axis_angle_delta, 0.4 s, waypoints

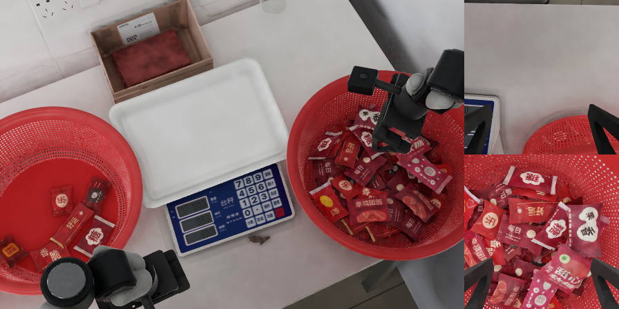R 407 -307 140, 13 20 -97, 68 -73 -7, 89. L 312 190 130, 1 2 -100, -2 100 2, 89. Camera 48 159 1181, 37 -17 -91, -42 -91 0

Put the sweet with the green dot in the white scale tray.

right position: -1.2 -4.7 -4.1; rotation: -0.04 0.11 -0.99 28.8
left gripper: 8.9
